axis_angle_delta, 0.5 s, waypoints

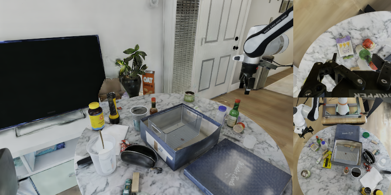R 458 -371 199, -3 0 -100, -56 83 1, 87. Camera 252 595 587, 65 -61 -45, -69 -72 -2

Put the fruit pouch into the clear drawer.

position: 0.8 -1.2 -4.0; rotation: 0.04 -0.12 0.99 13.6; gripper: 8.8
